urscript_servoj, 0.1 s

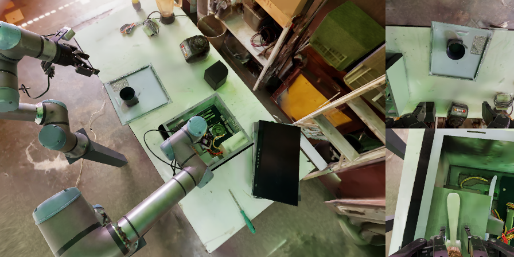R joints 96 -72 94 -105 -86 89, 544 -93 164, -13 5 -99, 98 14 -12, 31. L joints 73 -126 111 -102 -81 -16, 375 372 440, 49 1 -87, -3 100 -1, 87. Camera 449 -277 1158, 16 23 -96, 83 -56 0
servoj([1.6763, -1.2490, 1.6325, -1.8300, -1.4955, 1.5540]) # right
rq_move(166) # right
servoj([1.2757, -2.2019, 1.9387, -1.7885, -1.4183, -0.2835]) # left
rq_move(1) # left

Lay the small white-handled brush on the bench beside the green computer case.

servoj([1.6783, -1.2450, 1.6406, -1.8381, -1.4946, 1.5559]) # right
rq_move(167) # right
